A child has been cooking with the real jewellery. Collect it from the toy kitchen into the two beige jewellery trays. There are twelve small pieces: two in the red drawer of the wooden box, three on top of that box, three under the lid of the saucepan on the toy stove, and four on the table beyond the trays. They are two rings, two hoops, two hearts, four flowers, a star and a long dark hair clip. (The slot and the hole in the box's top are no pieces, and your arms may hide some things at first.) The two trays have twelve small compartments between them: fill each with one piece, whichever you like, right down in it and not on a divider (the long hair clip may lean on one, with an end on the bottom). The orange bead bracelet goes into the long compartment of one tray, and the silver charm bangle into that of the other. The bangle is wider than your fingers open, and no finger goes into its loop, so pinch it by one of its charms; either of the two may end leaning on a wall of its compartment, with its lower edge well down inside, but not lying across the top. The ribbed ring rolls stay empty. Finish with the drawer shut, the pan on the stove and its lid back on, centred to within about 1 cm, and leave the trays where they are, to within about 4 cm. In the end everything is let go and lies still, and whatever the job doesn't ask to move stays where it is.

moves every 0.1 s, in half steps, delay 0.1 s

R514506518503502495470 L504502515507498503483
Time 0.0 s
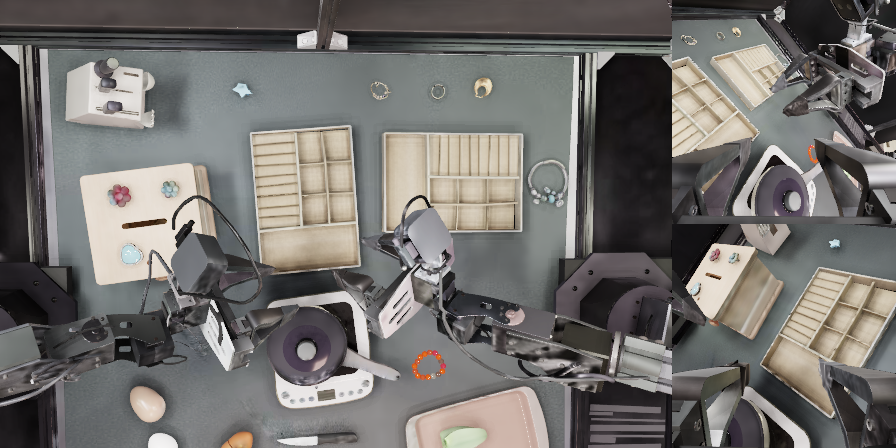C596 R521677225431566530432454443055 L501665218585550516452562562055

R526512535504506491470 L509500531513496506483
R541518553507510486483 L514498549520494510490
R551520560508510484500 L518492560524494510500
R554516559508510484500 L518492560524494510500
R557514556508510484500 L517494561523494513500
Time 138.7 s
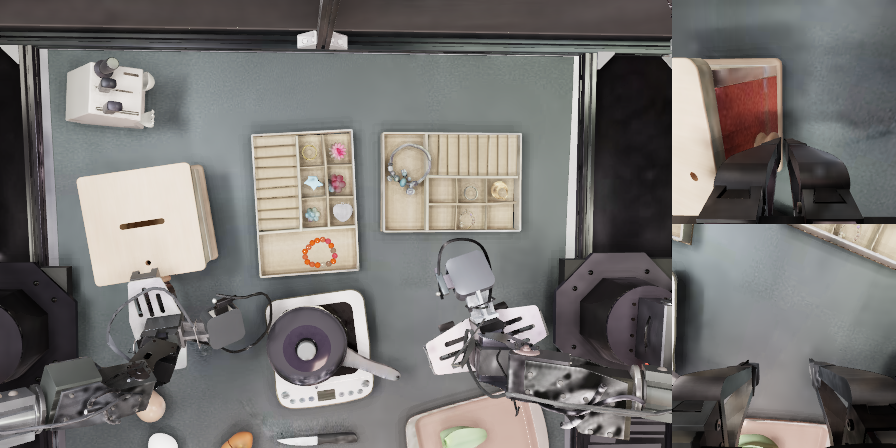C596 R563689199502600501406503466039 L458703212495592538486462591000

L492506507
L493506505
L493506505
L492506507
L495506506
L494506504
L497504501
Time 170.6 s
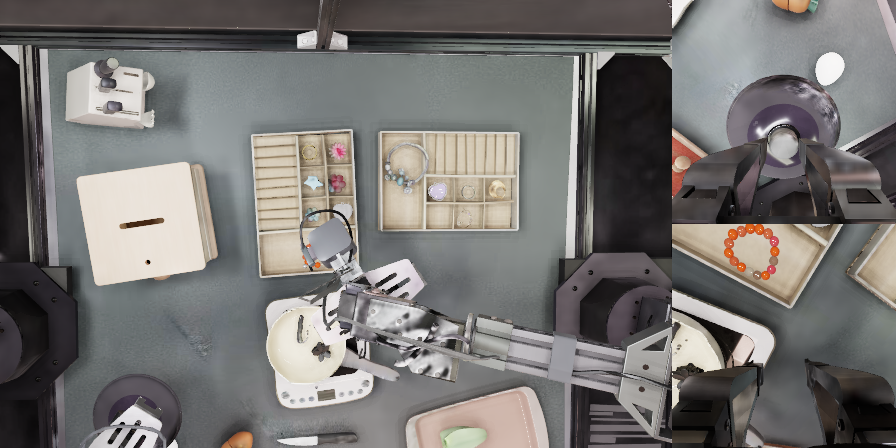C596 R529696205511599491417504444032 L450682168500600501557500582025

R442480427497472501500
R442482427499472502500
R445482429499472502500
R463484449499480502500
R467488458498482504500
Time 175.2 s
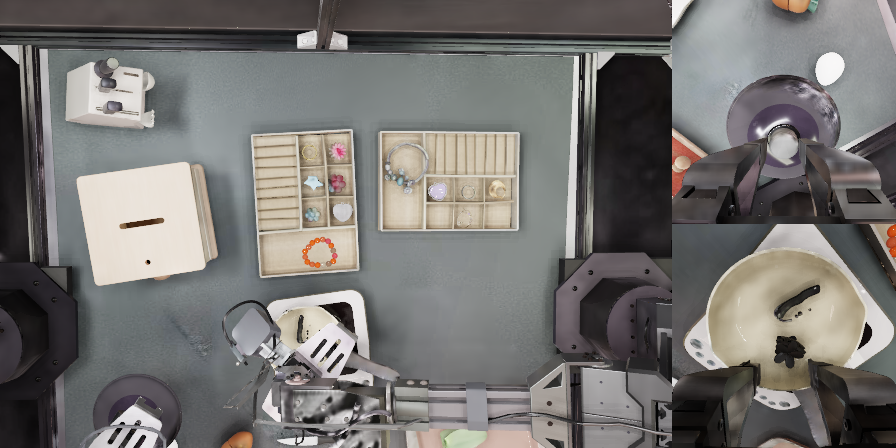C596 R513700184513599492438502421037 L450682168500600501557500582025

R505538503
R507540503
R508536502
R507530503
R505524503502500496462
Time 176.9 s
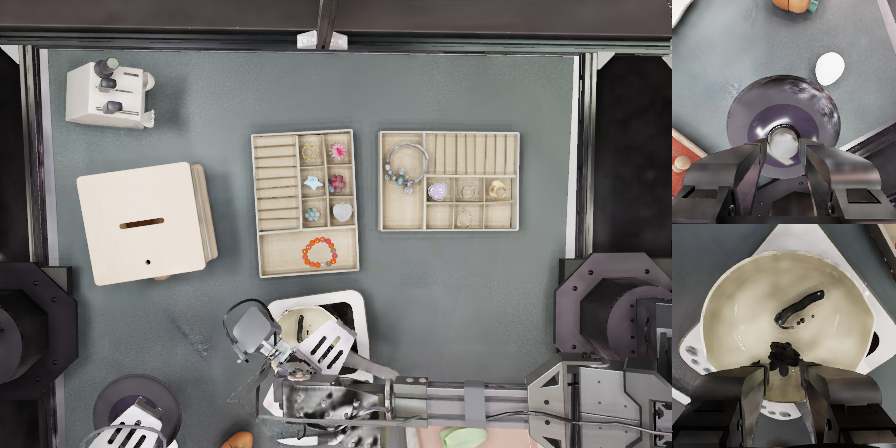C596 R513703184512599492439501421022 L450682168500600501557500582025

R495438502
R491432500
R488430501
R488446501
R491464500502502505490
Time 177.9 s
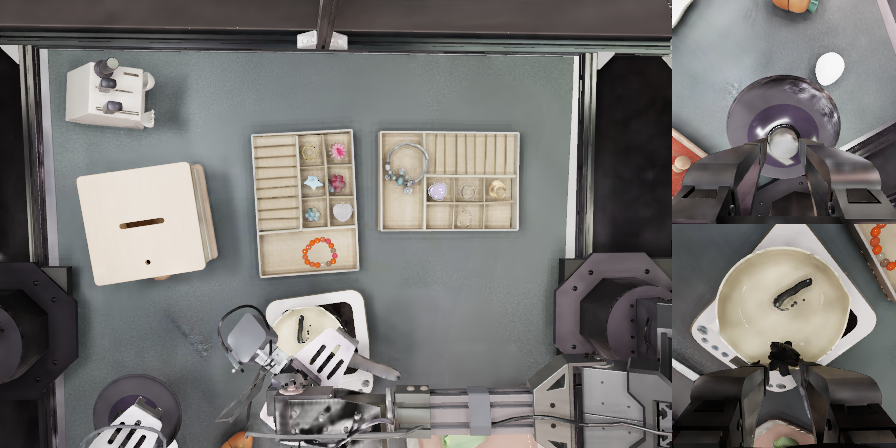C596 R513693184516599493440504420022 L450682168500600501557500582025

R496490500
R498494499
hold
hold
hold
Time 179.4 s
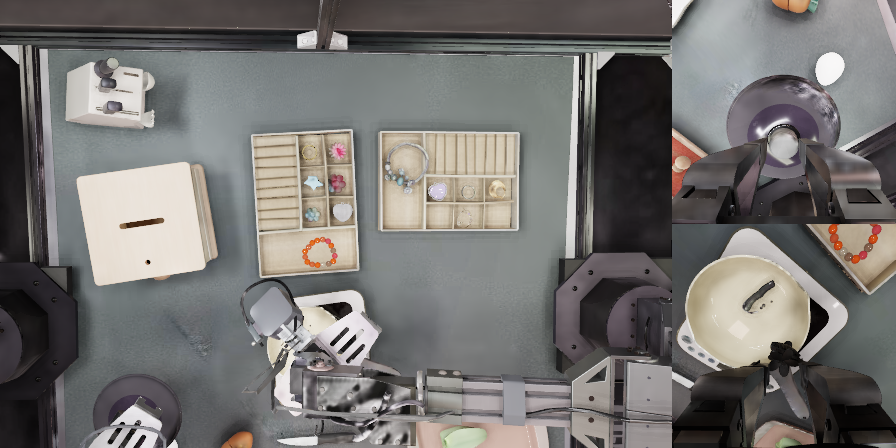C596 R519691191511599492429502430022 L450682168500600501557500582025

R561522554499528497490
R559522553499528497490
R558522555499528497490
R562526556498530495490
R559526553498528495490
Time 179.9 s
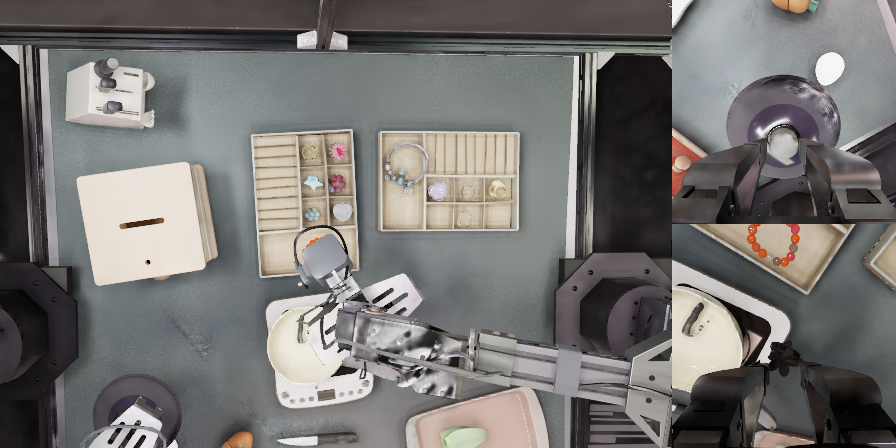C596 R530692203508599490416501446022 L450682168500600501557500582025

R562526555498528495490
R564526555497530496490
R562528552498528495490
R561528554498528495490
R563528553498528495490
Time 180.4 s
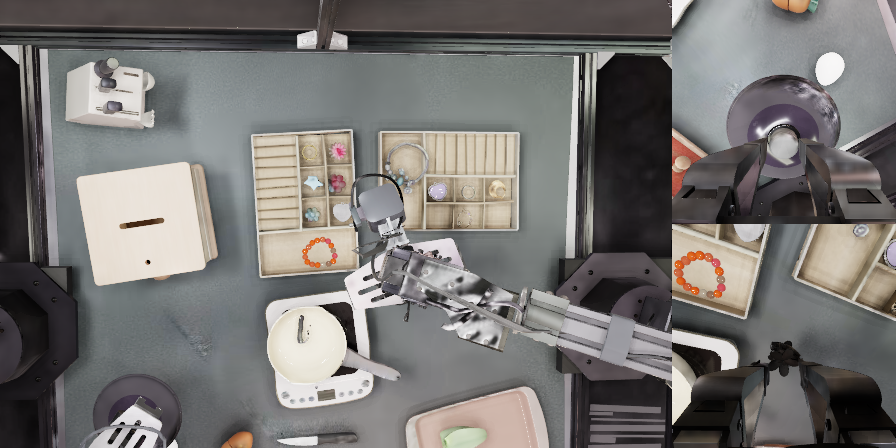C596 R541694216505599488406501465022 L450682168500600501557500582025

R562528552497528496490
R562528552496528494490
R566530552496530494490
R561528547496528494490
R557534543495526496490
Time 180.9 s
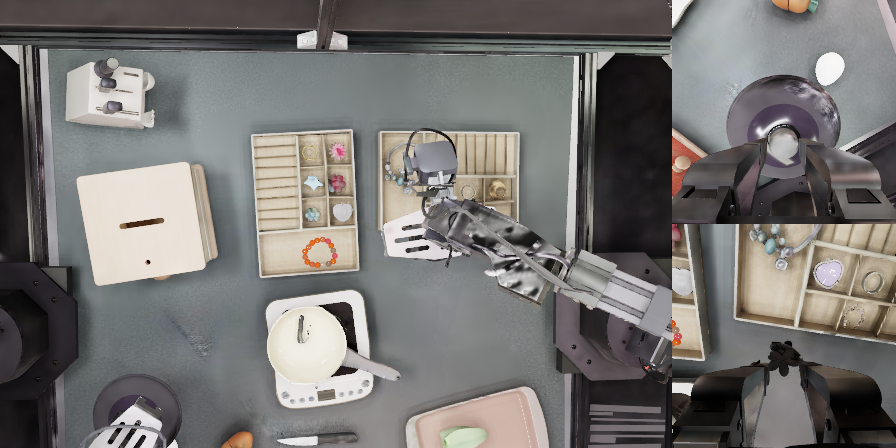C596 R552696229502599487401501486022 L450682168500600501557500582025

R551540536495524496490
R539558521495516496490
R529572509496508494490
R519560498495502493490
R517544493495500493490
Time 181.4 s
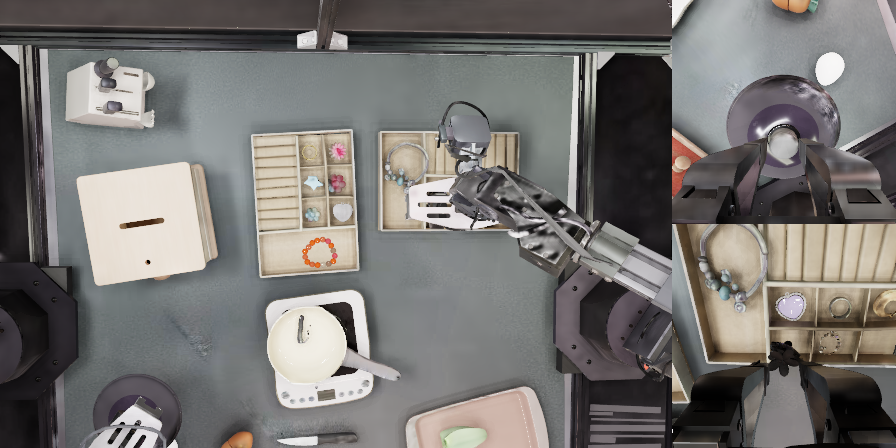C596 R558702236499599488400499500022 L450682168500600501557500582025

R518532491495500493490
R518530491495500493490
R516528490494498490490
R516528490493498492490
R513530491496498494490
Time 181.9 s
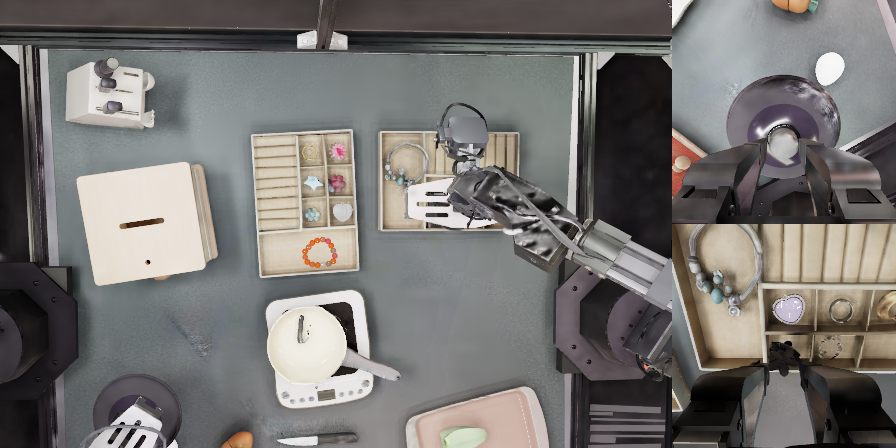C596 R559705236500599487400500500022 L450682168500600501557500582025

R509530495
R503530499
R503530499
R501520498
R503512499
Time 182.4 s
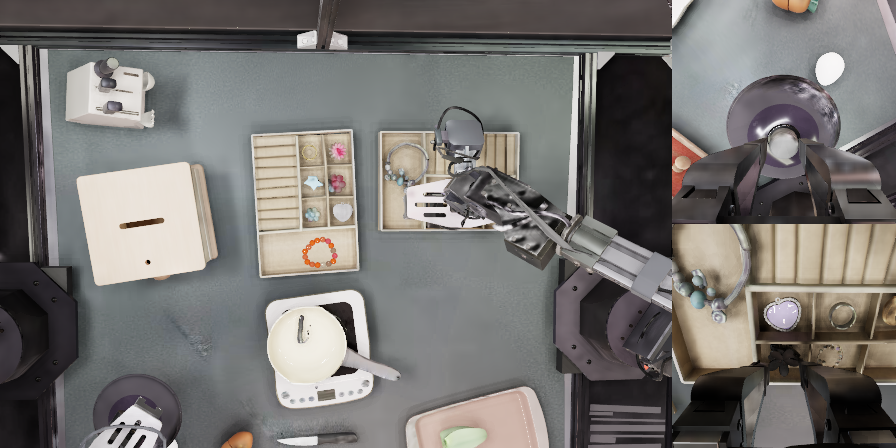C596 R560710235502599486400502500022 L450682168500600501557500582025

R502508496498500499514
R504506497
R502506496
R504504497499500497494
R503504499499500497495
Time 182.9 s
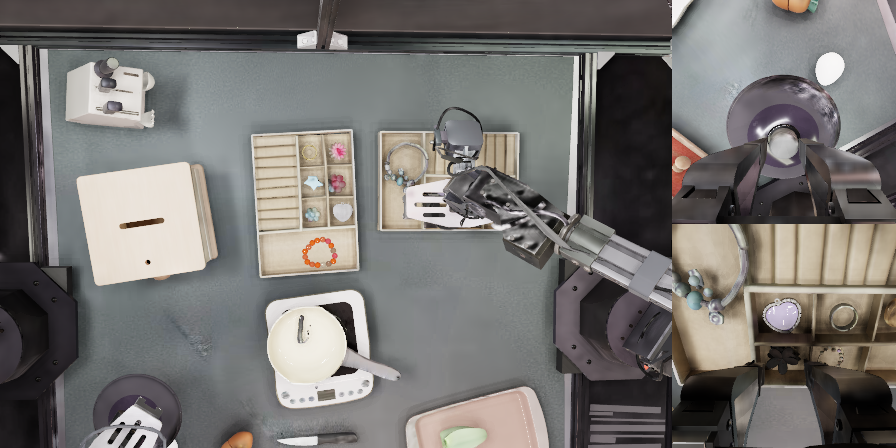C596 R560711235502599486400502500030 L450682168500600501557500582025

R503504499
hold
hold
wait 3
R497474501
R498450499
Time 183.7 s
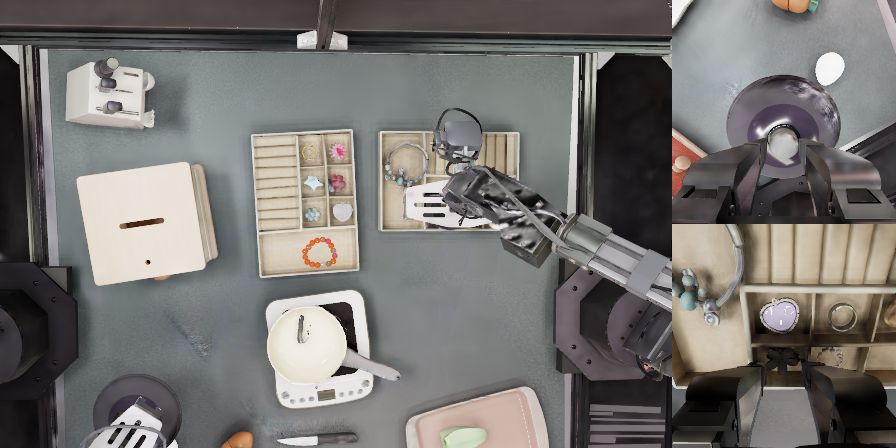C596 R561711235503599485400503499026 L450682168500600501557500582025

R474438485503502504506
R452440470506502505506
R432454456509502504500
R425462448511500505500
R426470446509500504500
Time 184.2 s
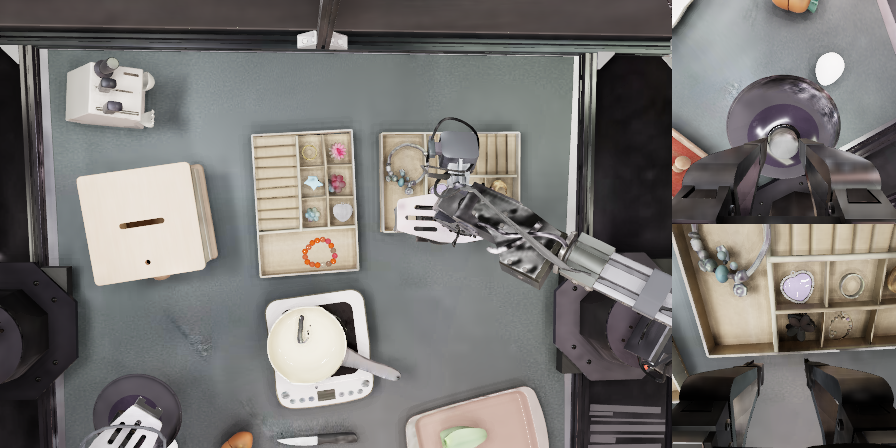C596 R555703230504599487400505503032 L450682168500600501557500582025

R425474448509502504500
R428478447508502502500
R430482446508502502500
R429480446508502502500
R427478445508502502500
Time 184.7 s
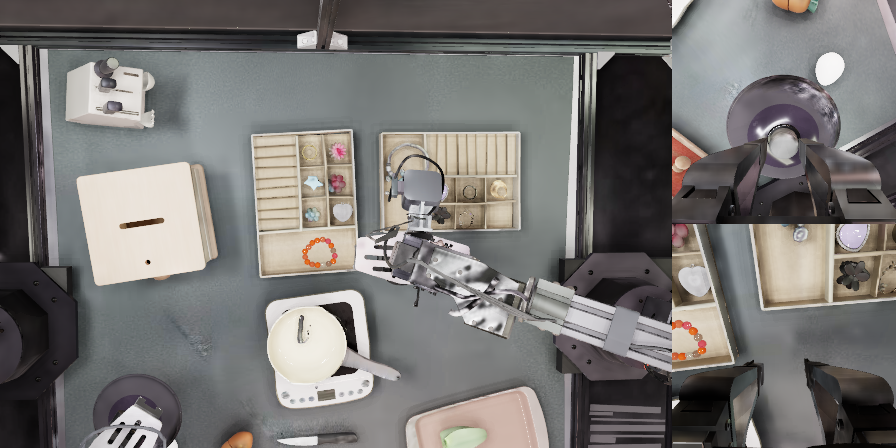C596 R541699219504600493400504507032 L450682168500600501557500582025

R429480446508502502500
R429478446510502503500
R427478445509502504500
R427478445509502504500
R427478445507502503500
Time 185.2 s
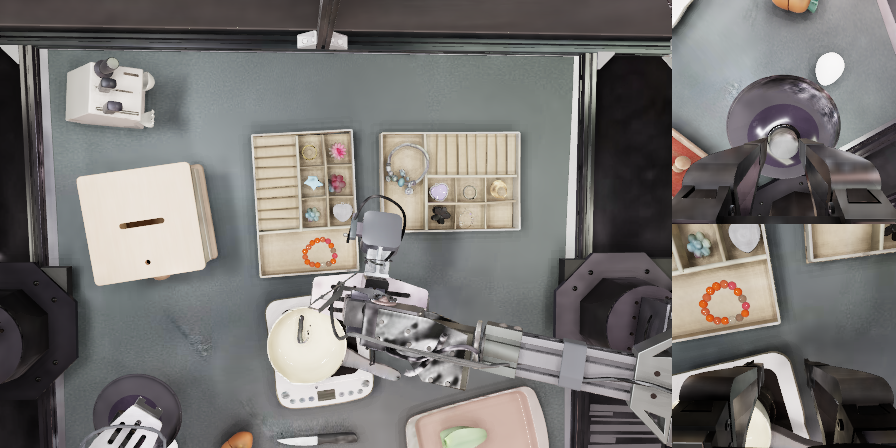C596 R526697208504600500401504511032 L450682168500600501557500582025

R427478445508500502500
R426478446507500503500
R431484449507500503500
R440488453505500503500
R450490460505502503500
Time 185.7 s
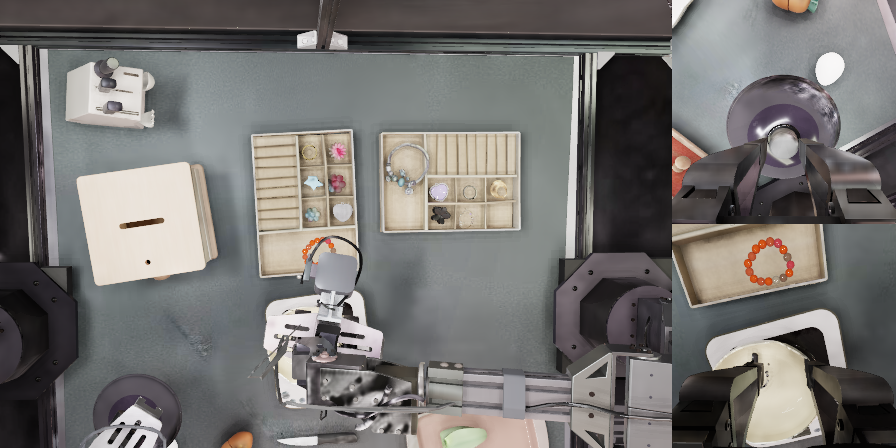C596 R512695198505600505401505513032 L450682168500600501557500582025

R458490467
R471488477
R485494486
R494500490
R496506489
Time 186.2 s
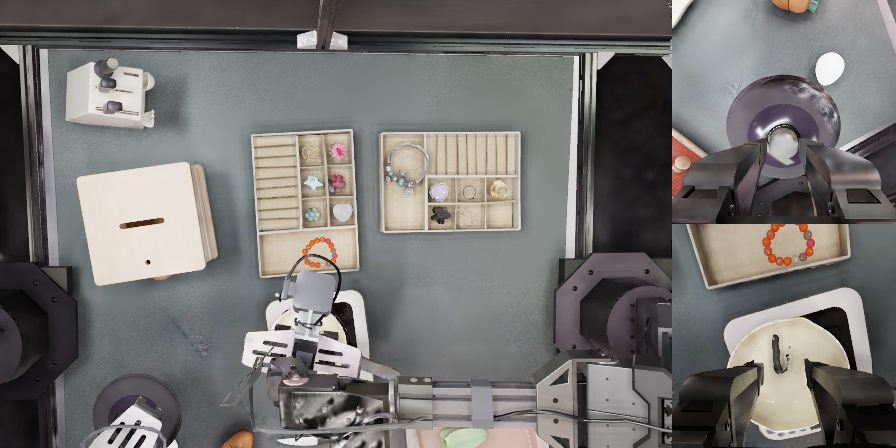C596 R507696194506600507401505515032 L450682168500600501557500582025

R501508489
R501510489
R503510490
R503510490
R503504490
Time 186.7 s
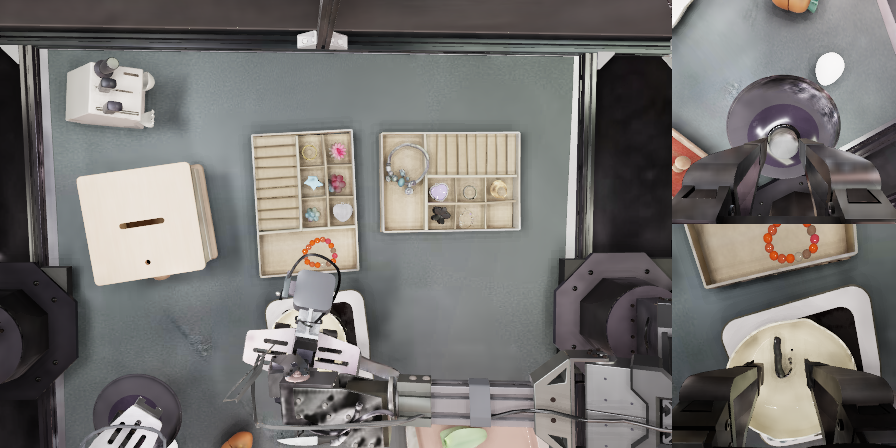C596 R506700194505600507401504515032 L450682168500600501557500582025

R501500489
R501496489
R501494489
R500494491
R500494491
R499494493
R499494497
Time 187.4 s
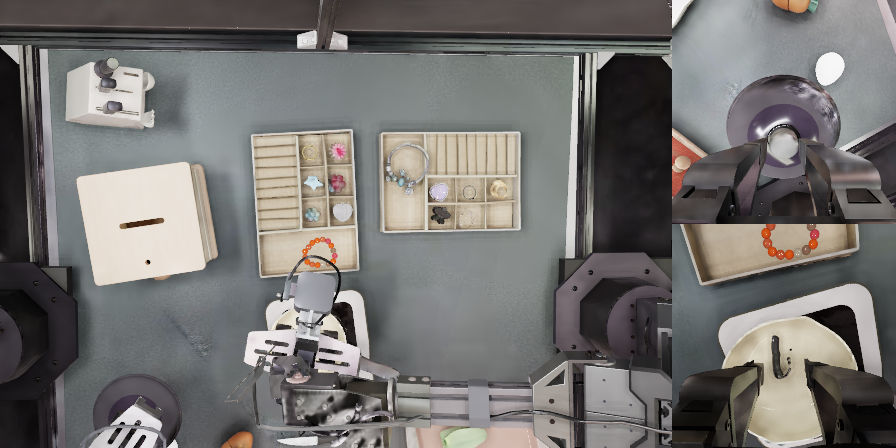C596 R507701193505600507401504514032 L450682168500600501557500582025

R501494498
R500492500
R498492499
R498492499
R498492499
R499492502
R499496502
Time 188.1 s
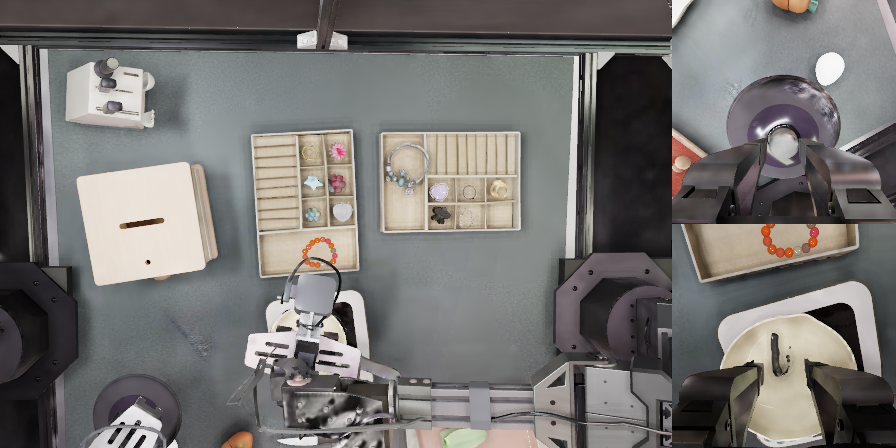C596 R507700193504600507401503514032 L450682168500600501557500582025

hold
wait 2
R500510500
R499520502
R498528499
R500534500
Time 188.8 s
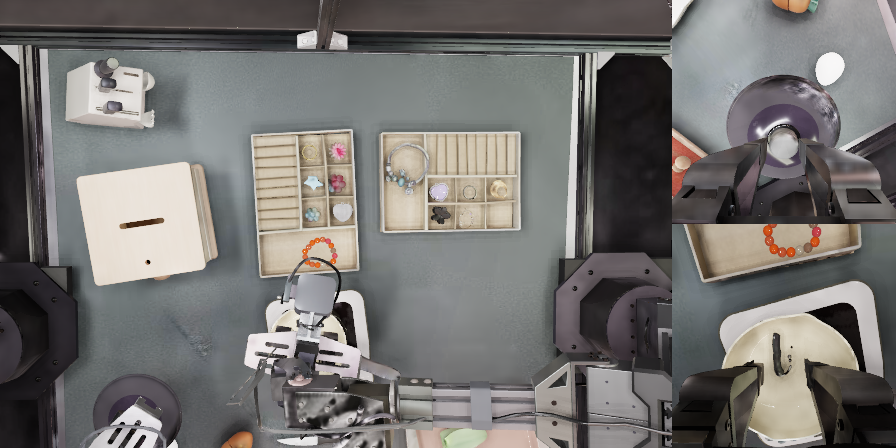C596 R506701193503600507401502514032 L450682168500600501557500582025

R503538499
R504542500
R506534501
R504528500
R504522500502500496468
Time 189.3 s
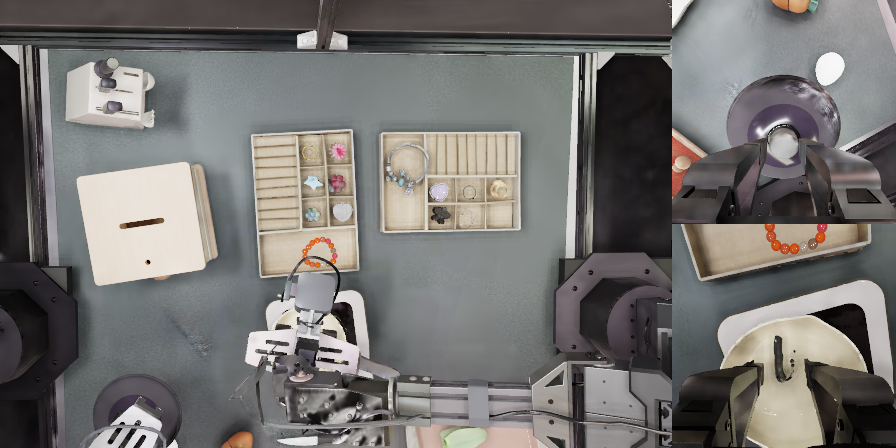C596 R506704193502600507401501514032 L450682168500600501557500582025

R504520500500500496468
R504522500500500496482
R505522498
R505522498
R505520498
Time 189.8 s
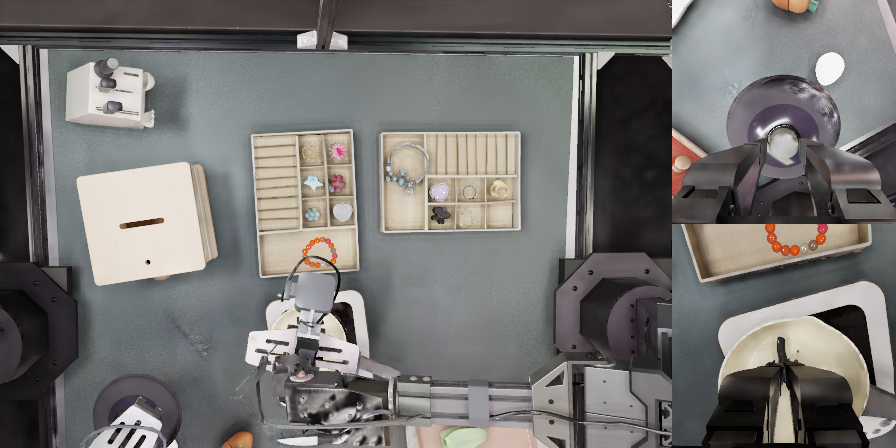C596 R506704193502600508401501514000 L450682168500600501557500582025

R507522499
R507522499
R505520498
R504520500
R507522499
R504514497
R501504498
R499478497
R499452497
R493432497
R490420497
R490436497
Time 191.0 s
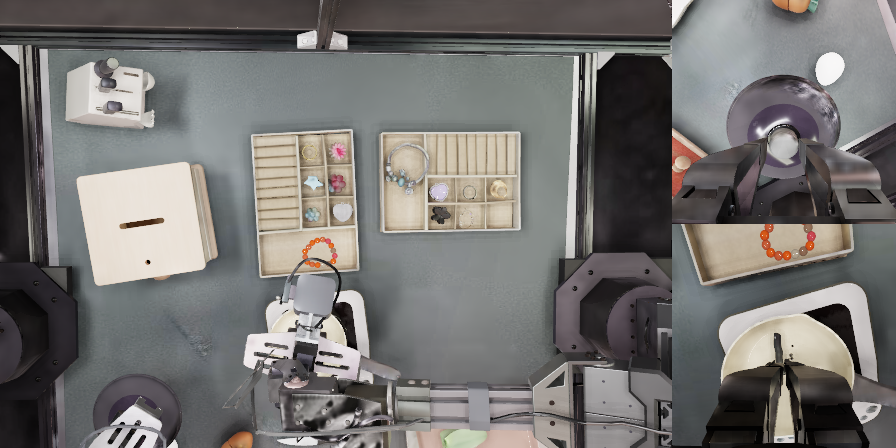C596 R507698193506600508401505515000 L450682168500600501557500582025

R491460496
R492478498
R492482498
R492482498
R492484498
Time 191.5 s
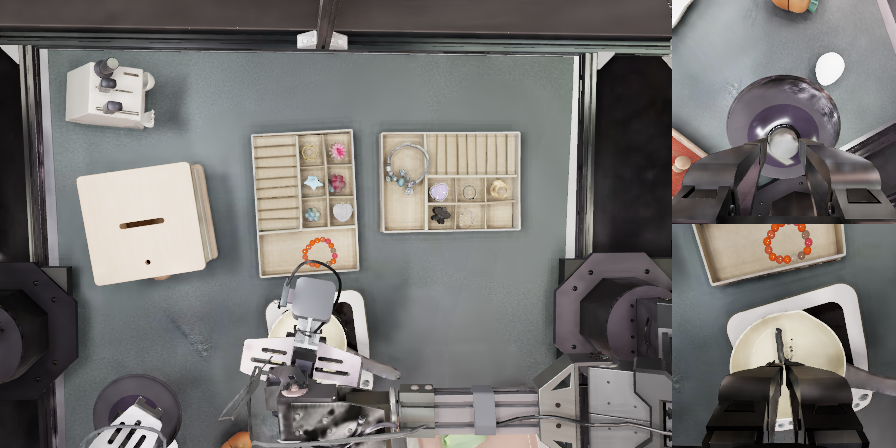C596 R506693193506600508401505515000 L450682168500600501557500582025

R495486497
R496490498
R498496499
hold
hold
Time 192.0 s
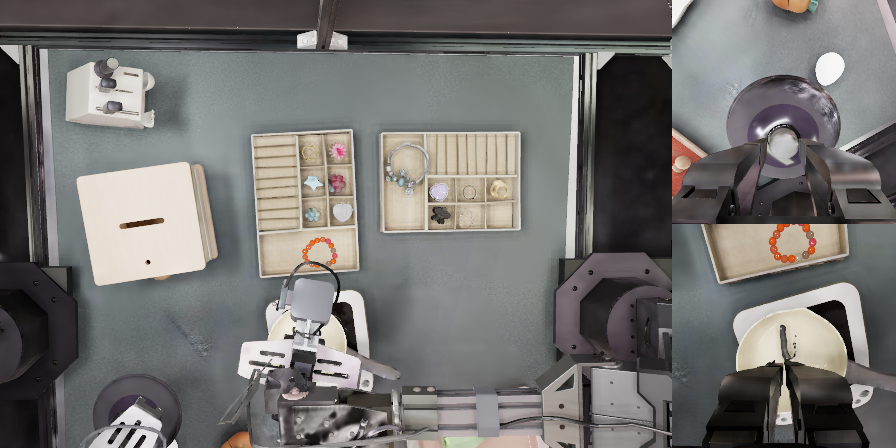C596 R505691193504600507401503514000 L450682168500600501557500582025

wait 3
R508504502500494500534
R513508502498486499534
R519512502498482499524
R522518504497482496505
R517514506498446495500
R513512506499410493500
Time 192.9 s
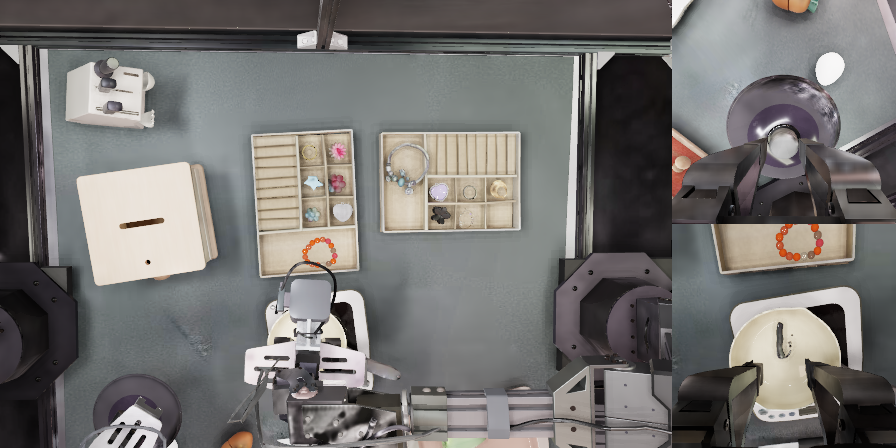C596 R507691192502600506400502503033 L450682168500600501557500582025

R510510507500388491500
R507510508500380491500
R504512506500378491500
R500510504500376491500
R500514504503376490500
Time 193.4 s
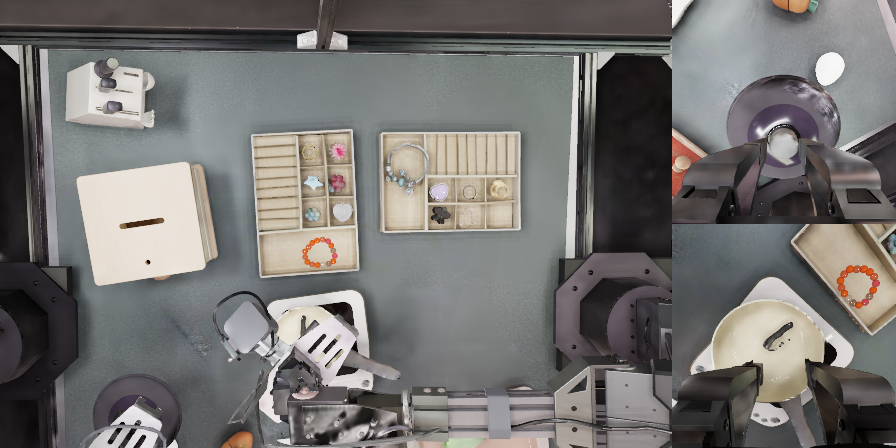C596 R509691193501600506443506418033 L450682168500600501557500582025

R500518500503376490500
R501518498501376489500
R501520498501374489500
R501518498501376489500
R501518498501376489500
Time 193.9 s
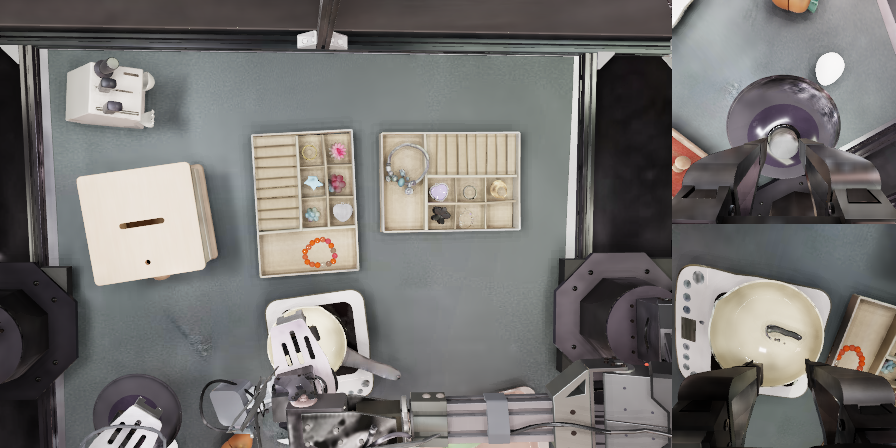C596 R509690193500600507532506405033 L450682168500600501557500582025

R504518497501376489500
R505520498501374489500
R508524497500412491500
R505524498496452494500
R505528498495472496500
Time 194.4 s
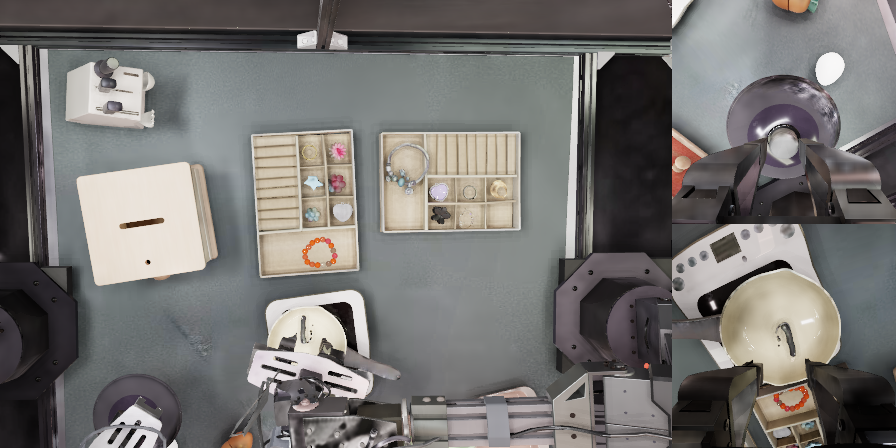C596 R508692193500600506597502475033 L450682168500600501557500582025

R507534499496474494500
R507536499496484494500
R509536500498494495500
R510540503498500495500
R510544503499502493500
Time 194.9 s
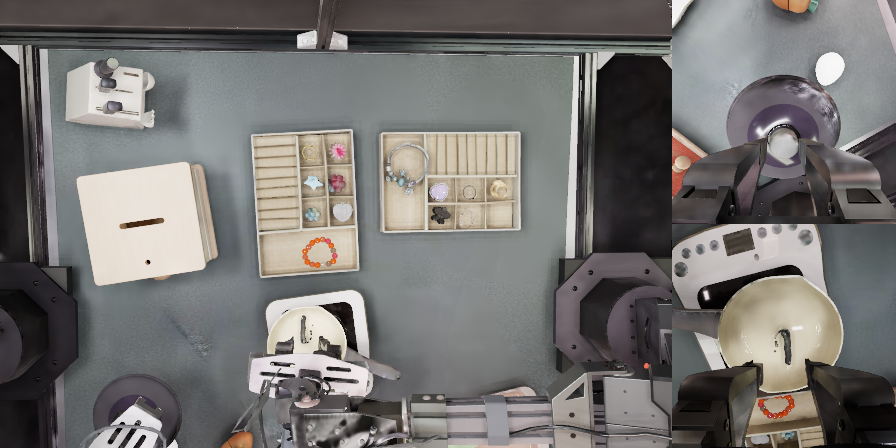C596 R507694192498600505599502490033 L450682168500600501557500582025

R509544504499502493500
R512544503499502493500
R513540502499502493500
R512534503499502493500
R513532502500502491500
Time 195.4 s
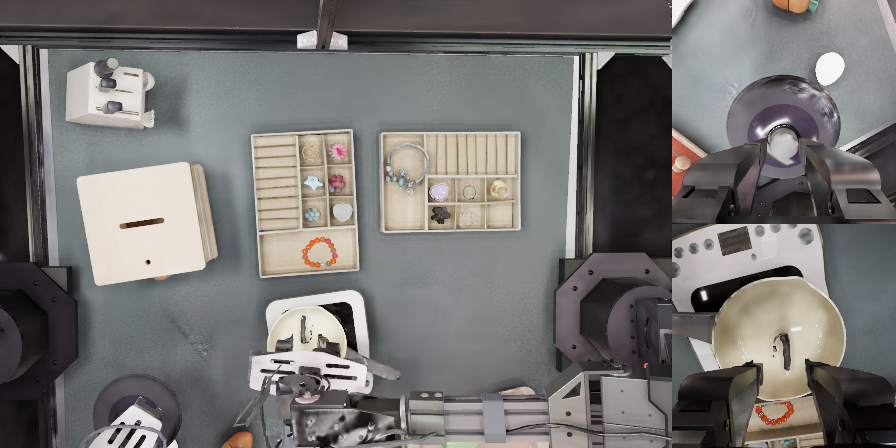C596 R507697192498600505599503490033 L450682168500600501557500582025

R512530503499502493500
R512530503499502493500
R513528502499502493500
R510522503499502493500
R505514503
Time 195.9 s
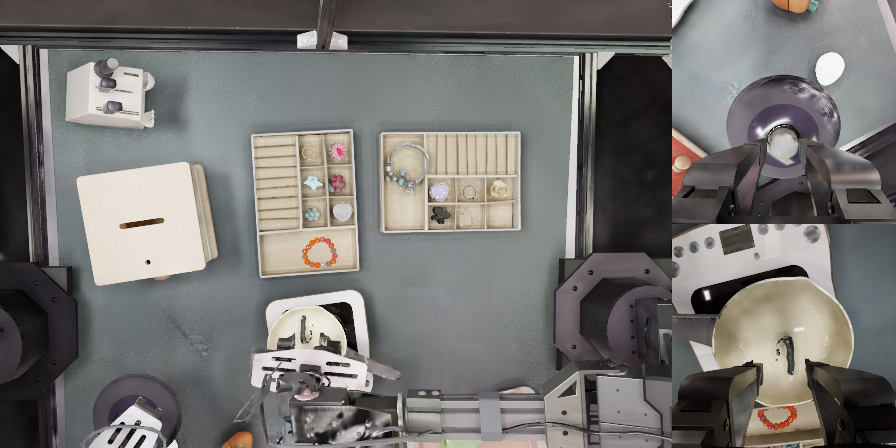C596 R508699192500600505599501490033 L450682168500600501557500582025

R504506502
hold
hold
hold
hold
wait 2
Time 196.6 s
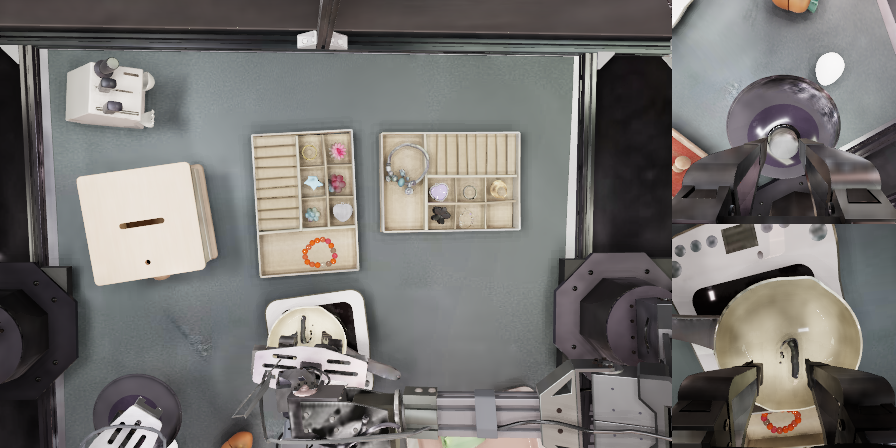C596 R509701192502600504599499490033 L450682168500600501557500582025

hold
R497508501
R496516500
R497516501
R497514501
R499518502
R500520500
R502518501
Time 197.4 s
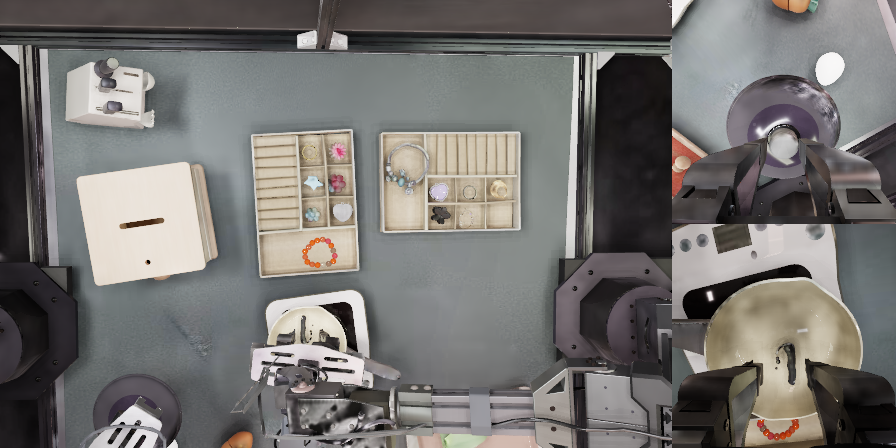C596 R508703192501600504599499490033 L450682168500600501557500582025

R504516502
R504516502
R505516503
R504512500
R504508500
